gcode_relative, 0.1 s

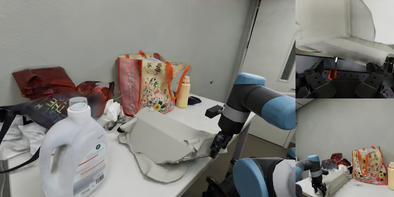R 227 47 93, 11 1 -99, 9 -100 0, 85. Camera 27 569 446, 74 -59 -32, -60 -80 8

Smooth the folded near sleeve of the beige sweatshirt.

G91 G1 X0.8 Y0.1 Z-0.6 A0.0 B-0.1 C0.4 S84.8
